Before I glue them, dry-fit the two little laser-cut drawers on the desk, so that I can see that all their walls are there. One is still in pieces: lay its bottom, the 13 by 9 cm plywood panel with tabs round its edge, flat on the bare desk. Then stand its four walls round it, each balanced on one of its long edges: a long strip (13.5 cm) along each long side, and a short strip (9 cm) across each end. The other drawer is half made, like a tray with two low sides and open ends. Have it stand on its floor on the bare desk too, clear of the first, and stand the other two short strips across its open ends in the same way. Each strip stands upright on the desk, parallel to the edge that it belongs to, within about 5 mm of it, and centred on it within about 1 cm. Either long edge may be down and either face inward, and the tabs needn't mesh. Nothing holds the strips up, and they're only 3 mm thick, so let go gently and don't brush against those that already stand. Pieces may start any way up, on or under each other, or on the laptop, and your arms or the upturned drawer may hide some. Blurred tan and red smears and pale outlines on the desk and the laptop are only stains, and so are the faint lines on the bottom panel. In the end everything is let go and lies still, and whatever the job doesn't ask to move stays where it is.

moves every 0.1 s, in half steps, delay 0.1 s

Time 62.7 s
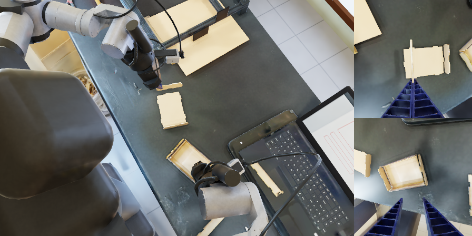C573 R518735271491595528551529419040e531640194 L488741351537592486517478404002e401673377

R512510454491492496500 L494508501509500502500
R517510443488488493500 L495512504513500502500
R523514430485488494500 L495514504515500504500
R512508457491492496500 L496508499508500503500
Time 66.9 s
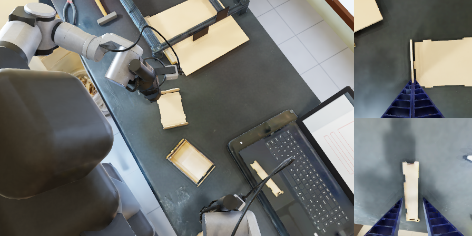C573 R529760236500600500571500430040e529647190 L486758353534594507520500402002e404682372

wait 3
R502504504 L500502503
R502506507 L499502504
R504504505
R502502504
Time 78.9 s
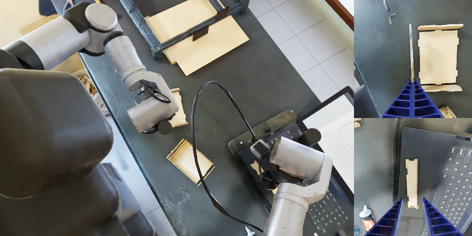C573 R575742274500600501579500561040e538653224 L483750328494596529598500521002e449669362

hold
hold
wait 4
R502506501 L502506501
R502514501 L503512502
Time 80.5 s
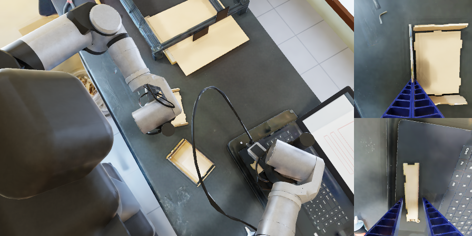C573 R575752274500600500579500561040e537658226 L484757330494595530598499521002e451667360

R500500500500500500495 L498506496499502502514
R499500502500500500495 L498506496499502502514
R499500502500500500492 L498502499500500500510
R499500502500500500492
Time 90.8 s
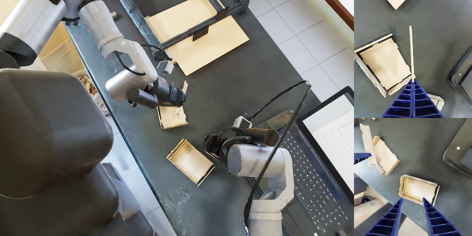C573 R526725293478592533581536454040e535655209 L504738334541590514590461482002e436653376

R527502440495496484500 L516510505504480518500
R523502445495496486500 L516508502505484514500
R523500445498498486500 L516508502505484514500
R528502439498498483500 L513512502506480519500
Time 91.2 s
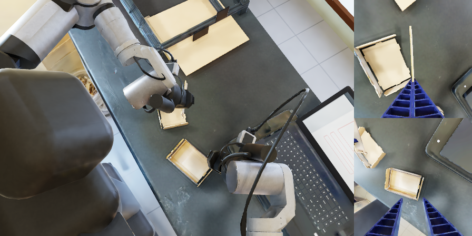C573 R532725281487595530586526455040e533650200 L506740335528594521596473493002e445654370

R522502447495496486500 L514508501504482515500
R521502448495496486500 L513510502504482515500e536518462
R525500443496496485500 L510514503506480519500e538520456
R519502452497498488500 L511512498502484517500
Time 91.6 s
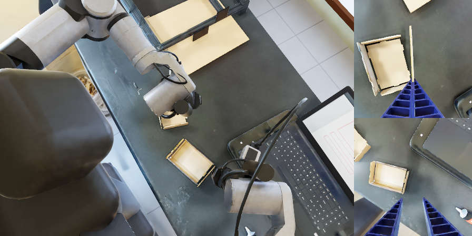C573 R537725270497596527589515456040e530644192 L508742335513596526599485505002e453656363

R516502462496498489500e483486472 L509510502502484514500
R513502465497498490500e485488476 L508510503503484512500
R512502467499498492500 L506512499503486512500
R509502474498498493500 L504508501503488512500
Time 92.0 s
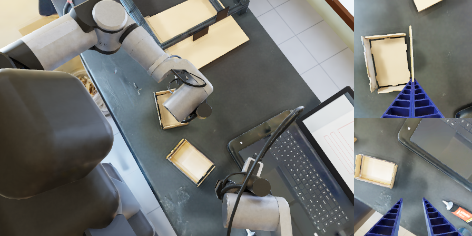C573 R541725262505597525590507457040e527640186 L510745335500596529599495516002e459658355

R502500487 L502504501502494507500
R503500490 L502506501
R505502486500498497500 L500512500
R505502486 L500514500
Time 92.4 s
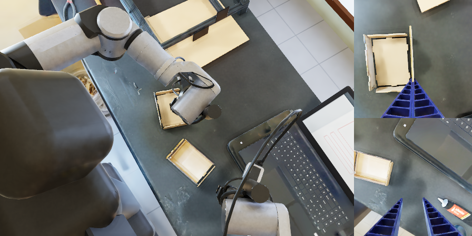C573 R543725259507597524591504458040e525637184 L510746335495595530598499520002e462659352

R502502487498500496500 L498514499
R502500487 L498514499
R501500488500500497500 L498514499500500503500
R503502490 L498512499
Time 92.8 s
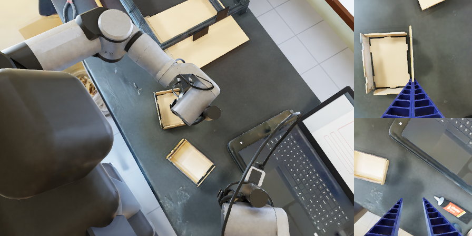C573 R544725256510597524591501458040e524635183 L510748335495595530598499520002e462661351

R500502493 L498508499
R498502496 L498504499
hold
hold
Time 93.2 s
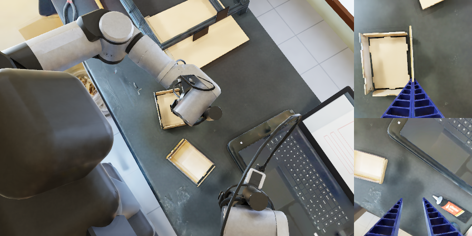C573 R544725255511597524591500458040e523634182 L510749335494595530598500521002e462661350

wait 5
L498506499
L497510498
L494520498
L492526497
L493530500
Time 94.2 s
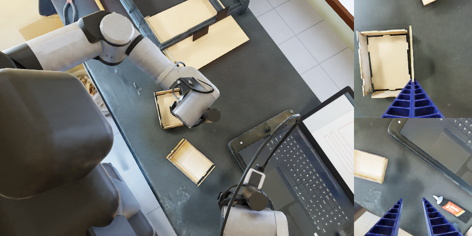C573 R544725255510597524591500458040e523634182 L509752335494595530598500520002e462663350

L496530499
L497524500
L499516502
L500508503
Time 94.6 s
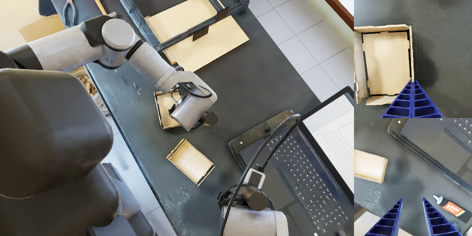C573 R544725255510597524591500458040e523634182 L509757334494595530598500520002e461665348

L500506503
L499506502500498500514
L499506502500498500514
L499502502500500500510
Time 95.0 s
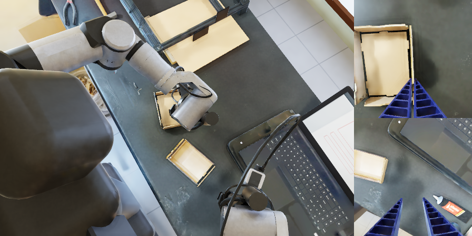C573 R544725255510597524591500458040e523634182 L509758334494595530598500521010e462666348

hold
hold
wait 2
L500492500
L500484500
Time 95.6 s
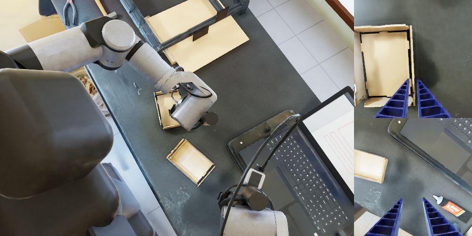C573 R544725255510597524591500458040e523634182 L509758334494595530598500520016e461665348

L500458500
L500438500
L497424510
L488420519
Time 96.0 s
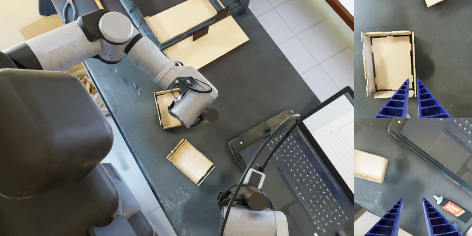C573 R544725255510597524591500458040e523634182 L508749335493595530598500521016e461661352

L480432530
L476444532
L475458534
L480464530
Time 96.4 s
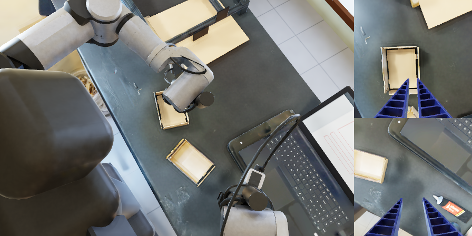C573 R544725255510597524591500458040e523634182 L503737342493595530598500521016e457654360

L488480516
L498492503e498484506
Le503488500
hold
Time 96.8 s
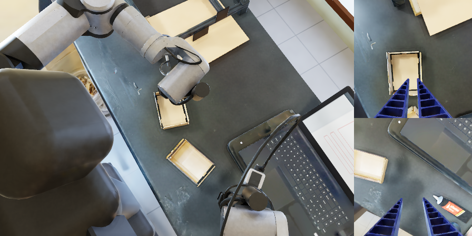C573 R544725255510597524591500458040e523634182 L501733344494595530598500520016e454651363

hold
hold
hold
hold
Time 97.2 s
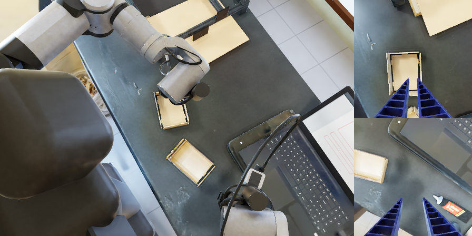C573 R544725255510597524591500458040e523634182 L501733345494595530598500520016e454650363

hold
hold
hold
hold
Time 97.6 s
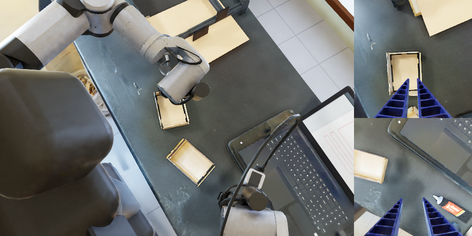C573 R544725255510597524591500458040e523634182 L501733345494595530598500520016e454650363

hold
hold
hold
hold
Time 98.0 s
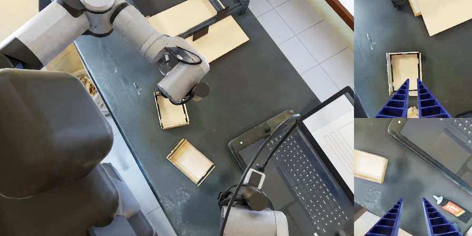C573 R544725255510597524591500458040e523634182 L501733345494595530598500520016e454650363

done
